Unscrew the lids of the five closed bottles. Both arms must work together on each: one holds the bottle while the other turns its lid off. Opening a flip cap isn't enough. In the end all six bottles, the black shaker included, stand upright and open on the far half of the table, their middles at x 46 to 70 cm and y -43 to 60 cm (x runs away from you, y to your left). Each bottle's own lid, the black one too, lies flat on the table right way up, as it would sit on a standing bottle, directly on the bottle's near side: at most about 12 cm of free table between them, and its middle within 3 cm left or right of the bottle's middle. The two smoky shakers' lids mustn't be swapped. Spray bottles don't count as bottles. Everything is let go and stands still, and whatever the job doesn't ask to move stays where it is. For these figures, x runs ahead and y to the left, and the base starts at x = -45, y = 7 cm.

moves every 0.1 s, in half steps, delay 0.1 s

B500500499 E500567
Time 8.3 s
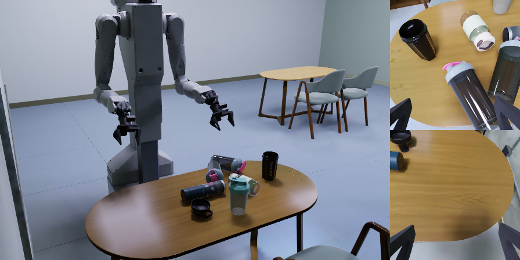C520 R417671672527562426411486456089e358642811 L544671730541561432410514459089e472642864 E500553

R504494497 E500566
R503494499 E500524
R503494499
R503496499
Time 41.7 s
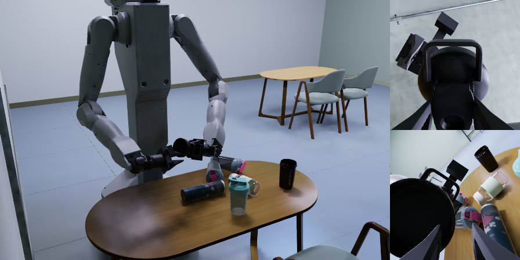C520 R483666619583511555535568435032e375633672 L487660634438464431510408539042e529628767 E500564

R489496487 L507490508
R493496492 L507488508
R493494492e484490487 L509484509
R493494492e482488483 L513486509
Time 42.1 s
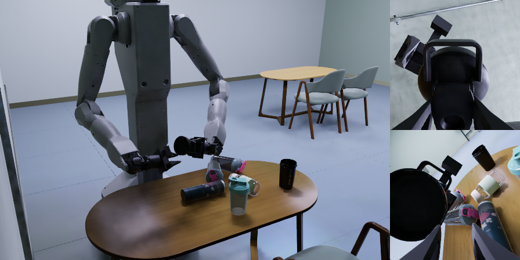C520 R481666618583511555534567435032e373633671 L488658635438464431510408539042e530627769 E500564

R492496489 L510490507
R493496487 L506492506e497496510
R498498492 L506490506e497498510
R498498495 L503494506
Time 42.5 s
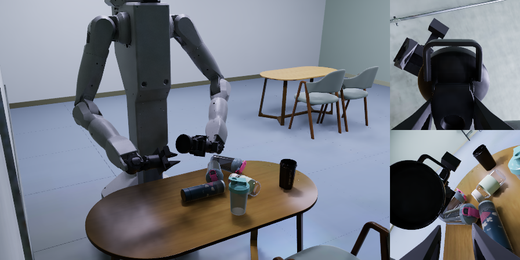C520 R480666617583512555534567435032e371632670 L490656636438464430510408539042e531627770 E500564

R500496496 L497496505
R499496497 L498498504
R499496497
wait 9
R494496499497504501500 L507502504502498496490
R489494499493506501500 L514504508503496495490
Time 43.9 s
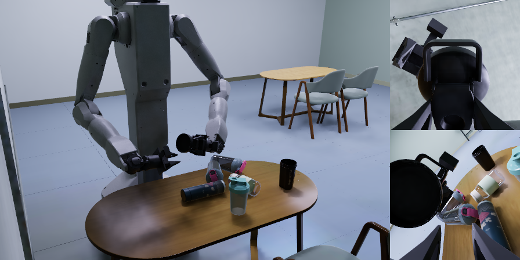C520 R480666616583512554533567434032e370632670 L490656636438464430510408538042e531627772 E500564

R471490498487512500500 L534514521505488487490
R459492501483518498500 L551524527509482480490
R447492506480520499500 L563528536511482474490
R446494508479520500500 L565532539512482473490
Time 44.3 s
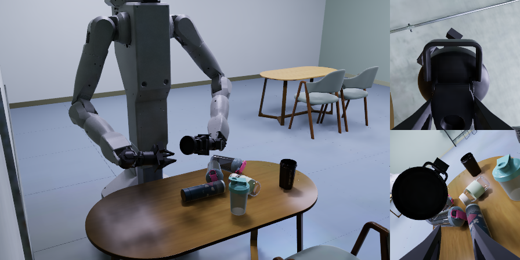C520 R475662613589517543526558423032e364632675 L496660640440474424498406534042e534624778 E500564

R459498510486514501500 L549520531509486480490
R461492509484514500500 L548520530510488481490
R458486502478520499500 L554524531512486477490e514474546
R463488505483516498500 L545514526509490480490e507478538
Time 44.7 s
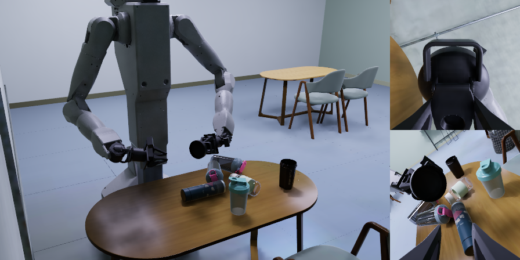C520 R467660611594522527515546413032e354633683 L507666646446490417479405525042e539619787 E500564

R459498512486514501500 L547522532510490478490
R458496507480518503500 L551530536513488475490
R464488508484514500500 L544516528510492481490
R461494509485514503500 L552520530511492479490
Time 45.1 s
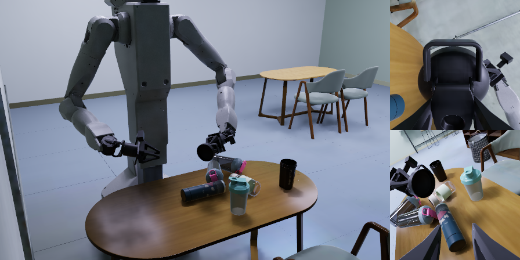C520 R459657610596524512503533406032e347632693 L515671652452505413464408515042e541614794 E500564

R458492502478518502500 L556524530514492474490
R461488504484514500500 L548514525510494478490
R461494509485514503500 L551514527511496476490
R459492505479518505500 L558524531514494474490
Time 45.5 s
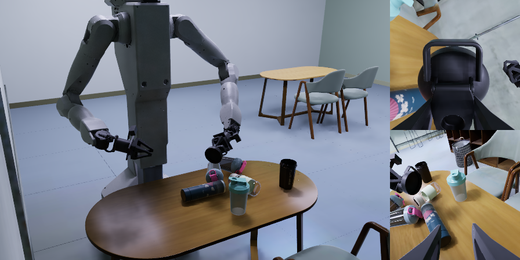C520 R452655609596526497492520402032e341631701 L525676657458520412449414505042e546608798 E500564

R463492505483516502500 L548516525511496479490
R469496511487512502500 L551516527514496478490
R471494507485512503500 L557520528516496474490e516470517
R476492503487510502500 L546512525511500479490e510478515
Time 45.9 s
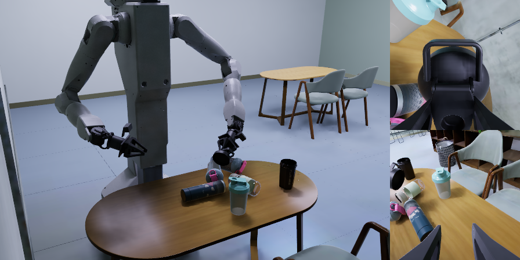C520 R445654608595527483480506402032e336630709 L535681662465536414435424495042e550603801 E500564

R485496508495506502500 L547518530515500481490
R490498506496504500500 L553526533519500476490
R494496506 L545518526515502481490
R494500506 L549516526515502481490
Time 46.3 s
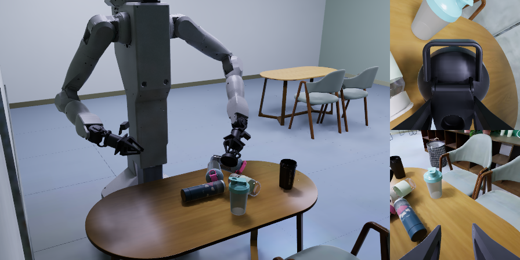C520 R441653608594527477476500403032e335629712 L544686668472551419424436487042e553599803 E500564

R499500506 L558522531519504476490
R500498504 L549516524516504479490
R500498504 L554512522515504481490
R500500504 L561518526519504478490
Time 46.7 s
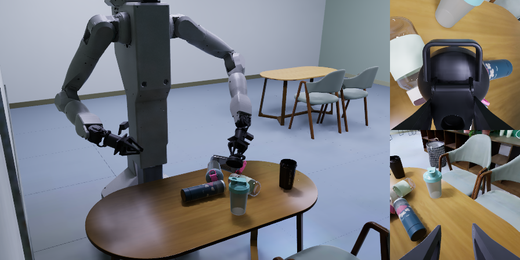C520 R441653608594526476476500403032e335629713 L552692675477564427416448482042e556594804 E500564

L554514522517504482490
L556514523518506483490
L558520527522508480490
L551514518516506483490e504494493
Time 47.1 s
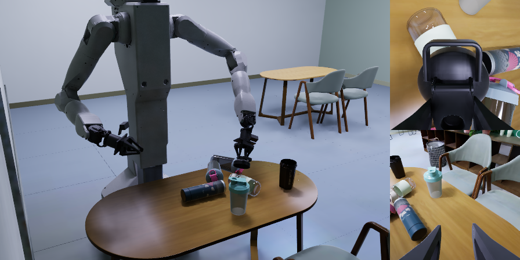C520 R441653608593527477476500403032e334629713 L561697681483576437410462480042e559592802 E500564

L556512519516506483490e505496491
L557520528521508482490
L545518526518508487490
L550514520518508487490
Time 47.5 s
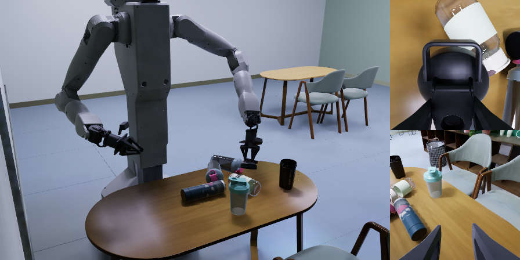C520 R441653608593527477476500403032e335629713 L571702687489586450405476481042e560591800 E500564

R500496500 L560516523522512485490
L554508513517508489490
L556510514517508489490
R500496500 L557518524524512488490
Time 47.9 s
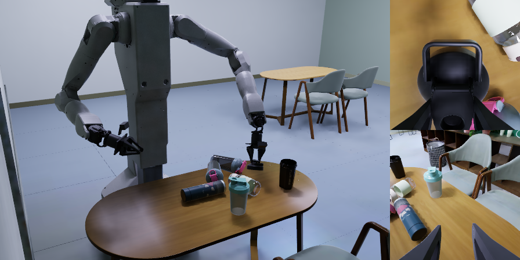C520 R441653608593527477476500403032e335629713 L581707693494593464402487485042e562591797 E500564

R500496500 L549514519519510490490
R500496500 L551512511517510493490
R500496500 L556516519522514493490
R500496500 L554512513518510492490
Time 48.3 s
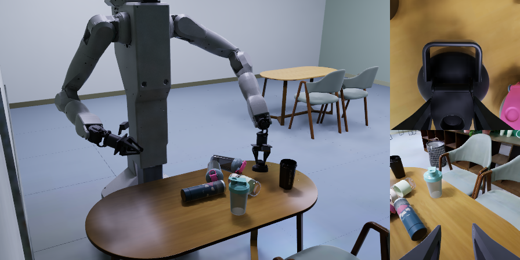C520 R441653608593527477476500403032e335629713 L589712699496598481400495493042e563592791 E500564

R500496500 L552510509517508493490
L552518517521512495490
L548522512519510494490
L534518500511506497490
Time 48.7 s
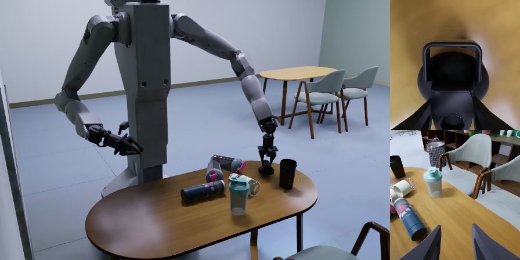C520 R441653608593527477476500403032e335629713 L599717706500600497400500501042e564594784 E500564

L515514492
L507512488
L502510492
L499508497
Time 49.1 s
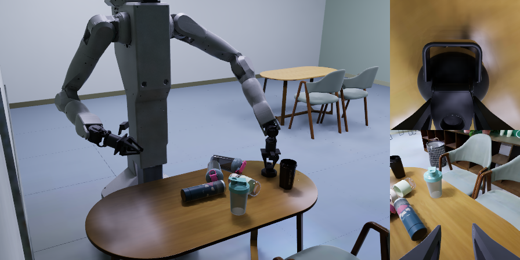C520 R441653608593527477476500403032e335629713 L602721705500600500400500503042e564596779 E500564

L502500496
R500496500 L500500496
L500500496498500499525
L500500496498500499525
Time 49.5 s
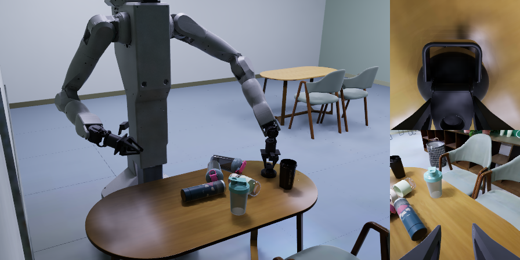C520 R441653608593527477476500403032e334629713 L602722706500600501400500503042e563597779 E500564

L502498496498500499522
L501496498500500500505
L503494499
L502494501
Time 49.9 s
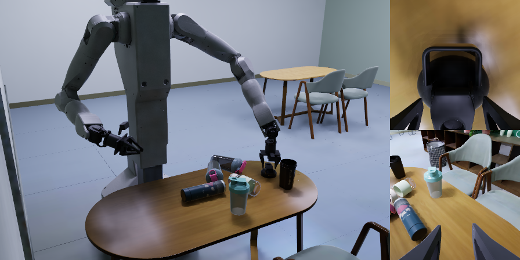C520 R441653608593527477476500403032e334629713 L602722705500600500400500503064e563597779 E500564

L502496501
L501496503
L500496500
L500490500
L500484500
L499464502e518468512
L505448503e525456518
L505436496501504498500
L497432485499506497500
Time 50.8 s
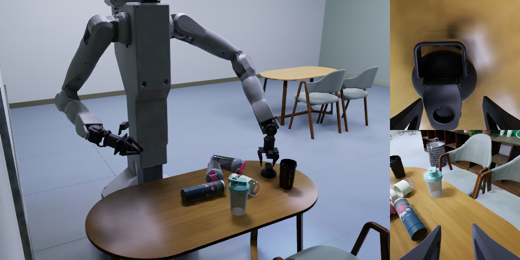C520 R441653608593527477476500403032e334629713 L600717705499600500400499504064e566593781 E500564

L468448471500512500500
L449466464500518500500
L449480464500518500500
L441486462499518502525
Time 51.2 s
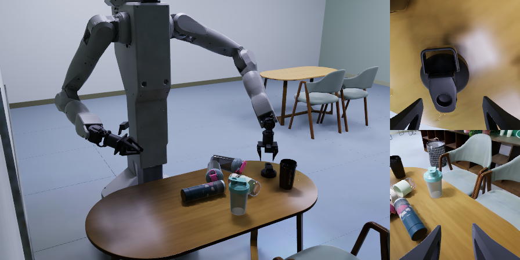C520 R441653608593527477476500403032e334629713 L595708700501600500401501513064e569588783 E500564

L442488460500518500525
L439488456500520500514
R500496500 L452490463499514502500
L452490463499514502500
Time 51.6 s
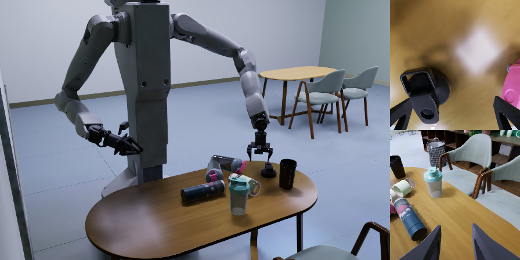C520 R441653608593527477476500403032e334629713 L584706693501600500403501525088e569589780 E500564

L447488463500518500500e507494474
L439486458500522500500e507494470
L461482459497514501500
L462482452496514500500
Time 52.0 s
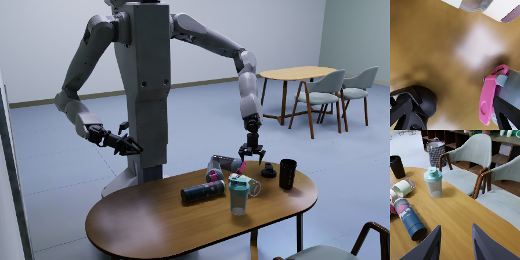C520 R441653608593527477476500403032e334629713 L573706688500600501407500537088e569589776 E500564

L449486459498518499500
L434488458500522500500
L449490464499514502500
L450488457499514502500
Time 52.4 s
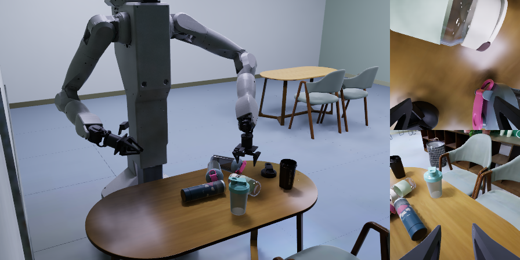C520 R441653608593527477476500403032e334629713 L564705680501600500412501548088e569591771 E500564

L447488460500518500500
L442484455500522500500
L454486464499514502500
L452486458497514501500
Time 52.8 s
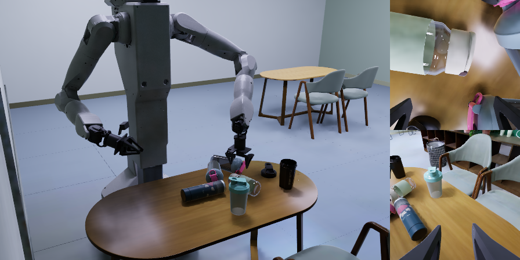C520 R441653608593527477476500403032e334629713 L554703674500600501419500558088e568592765 E500564

L447488460498518499500e501496455
L438486455500522500500e499496447
L457482457497514501500
L455480449496514500500
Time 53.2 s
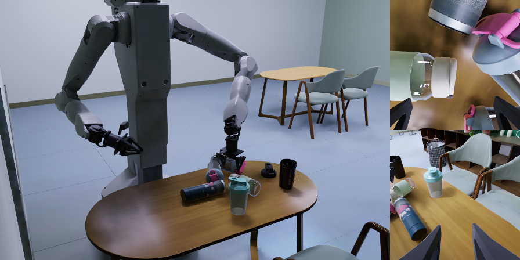C520 R441653608593527477476500403032e334629713 L543703668500600501426499568088e568593758 E500564

R500496500 L446486457498518499500
L439488458500522500500
L452488463499516502500
L452486458497514501500
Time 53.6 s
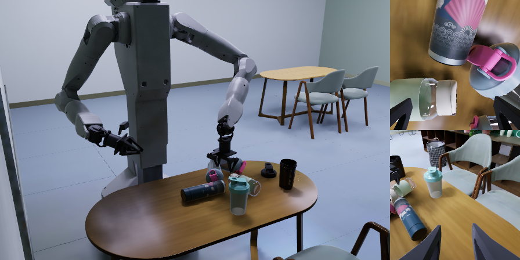C520 R441653608593527477476500403032e334629713 L534701660500600500435500576088e566594750 E500564

L445486459500518500500
L441486457500520500500
L453486461497516501500
L458486464497514501500
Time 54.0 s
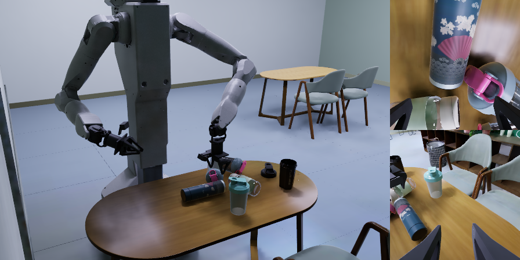C520 R441653608593527477476500403032e334629713 L524700654500600501444500583088e564595741 E500564

L465490472500512500500
L469492477500510500500
L474492477500510500500e485510485
L475492482500508500500e485512490
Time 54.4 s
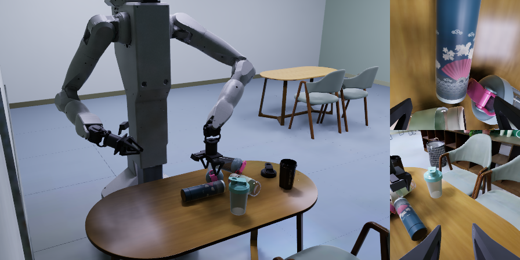C520 R441653608593527477476500403032e334629713 L518699649500600500451500587088e562596735 E500564

L482494483497506501500
L481500497
L484500496502504501500
L488496493500504500500
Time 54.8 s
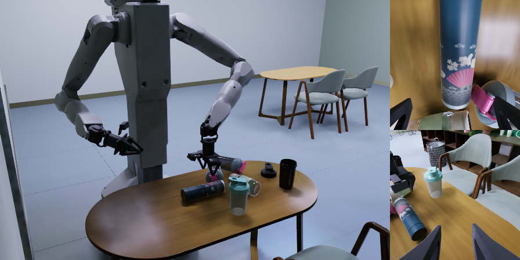C520 R441653608593527477476500403032e334628713 L514698645500600499454501589088e560597733 E500564

L485496490500506500500
L489496492e489510499
L492494494e492508502
L496496495
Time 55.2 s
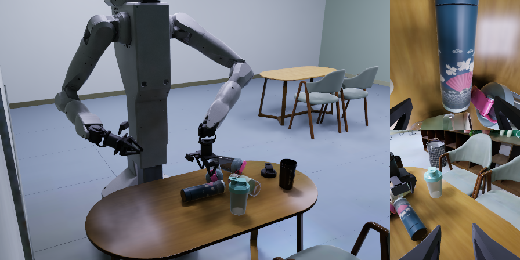C520 R441653608593527477476500403032e334628713 L512697644500600500457501590088e559598732 E500564

L496502507
L499500506
hold
hold
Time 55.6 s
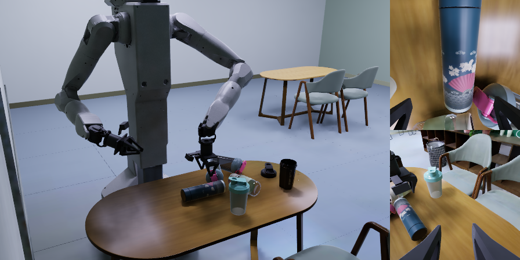C520 R441653608593527477476500403032e334629714 L512697644500600500457501590088e558599732 E500564

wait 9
L498504499
L497514501
R500496500500502500540 L495536504
R500496500500502500540 L491552509500502500500
R500498500500500500540 L487564511
R500498500500500500522 L487570511
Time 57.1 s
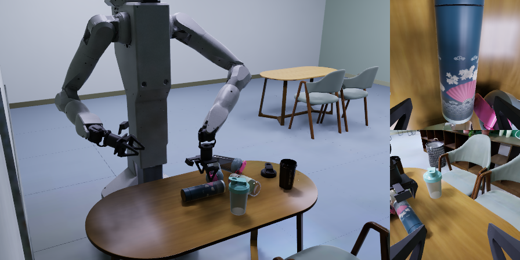C520 R441653608593526476475500403071e334629714 L512705645500600499457501590088e555602732 E500564

R501496498500500500510 L491566509e460540506
R503496499 L492560507e461536504
L491556509
L492554507
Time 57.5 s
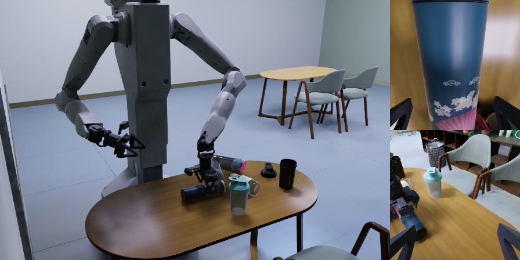C520 R441653608593526476475500403086e334629714 L511719646500600500457500590088e549609732 E500564

L496538498
L496530495
L497518496
L497508496
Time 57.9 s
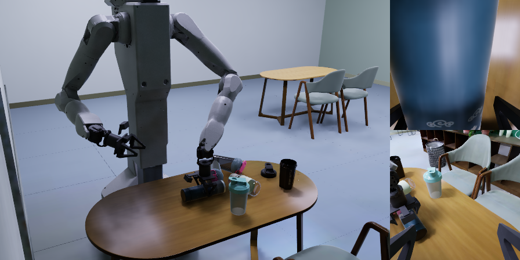C520 R441653608593526476475500403086e334629714 L511727647500600500457500590088e545612731 E500564

hold
hold
L501496498498502499460
L502496496498502499460
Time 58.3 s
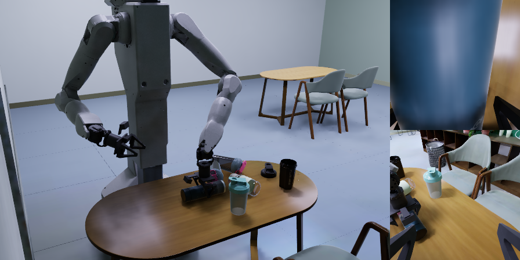C520 R441653608593526476475500403086e334629714 L510728647500600500457500591081e544613731 E500564

L501496498500500500460
L500494500502500501460
L499496502502500501460
L500496500500500500460
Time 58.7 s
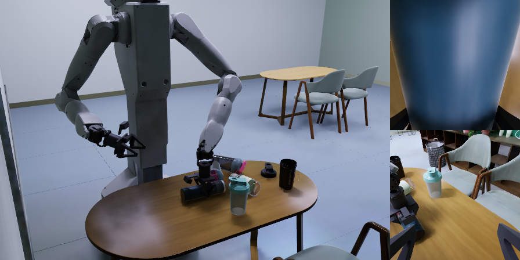C520 R441653608593526476475500403086e335629714 L510728646500600499458501591066e544613731 E500564

L498496499
hold
R499496502
R501496503
R505494507499498502500
R510492512498496504500
R515488519496496503500 L500492500
R518486521496496503500 L500486500
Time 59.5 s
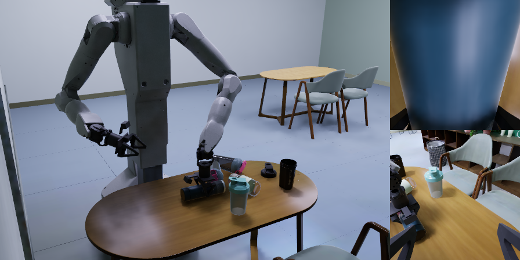C520 R442652610593527477476499403086e335629714 L510728646500600500458501591066e544613731 E500564

R516486520496494503500 L502474501
R516488522496494503500 L499462502
R516488522496494503500 L504448497496502500490
R517486523496494503500 L507438490491502500490
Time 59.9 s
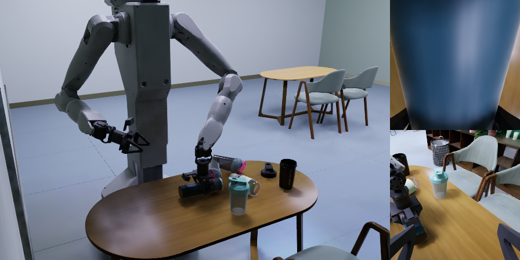C520 R446650613594528480480496402086e334628714 L508724648499600500459500591066e546612732 E500564

R515488524496494503500 L508426481482504500490e532480538
R516488522496496503500 L507420474473506499490e532482547
R509492514 L506448485481504501490
R509492514499496502500 L501454494483506502490
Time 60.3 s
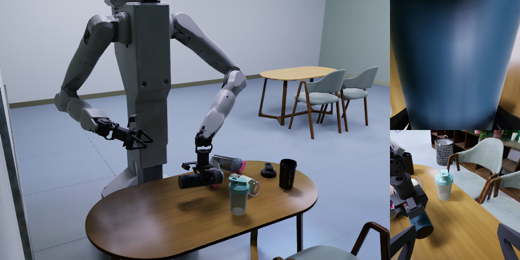C520 R449648617594528482483493402086e334628714 L508710643499599487461512591066e551609738 E500564

R511492517499496502500 L502440483474508502490
R510492515 L490440481476510503490
R512490516497496501500 L497442485476508503490
R511490517496496503500 L504432475468508501490
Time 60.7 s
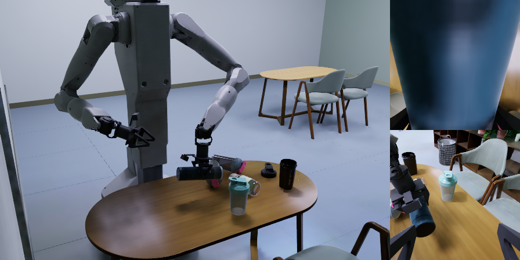C520 R451647620594529484486492401086e334628714 L506702641495596473466524591066e556606744 E500564

R510490515 L501440480474508502490
R510488515497496501500 L502442483477508501490
R512490516496496503500 L501434478470508502490e511490540
R510490515 L493438478473508504490e506494535
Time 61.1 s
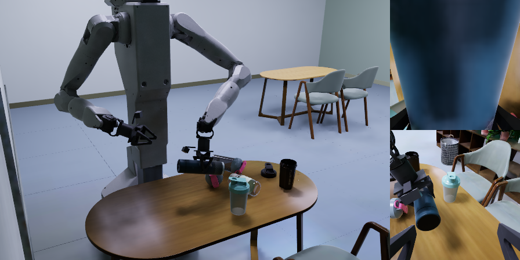C520 R454646623594530486488490401086e333628714 L506691637492590456470540587066e559604750 E500564

R510488515497496501500 L492442485476508503490
R512488516497496501500 L495436484471510503490
R511490513497496501500 L499438481474508502490
R513490514497496501500 L500438482474508502490
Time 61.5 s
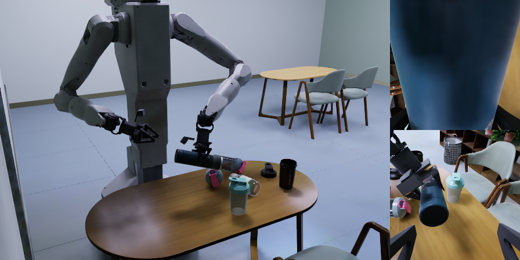C520 R456645626594530488491488401086e333628714 L504680633487580441474554580066e560603756 E500564

R513488514496496503500 L500432475471508503490
R511486513 L495436479474508502490
R509486509497496501500 L498446483478508502490
R508492506 L499454486481506501490
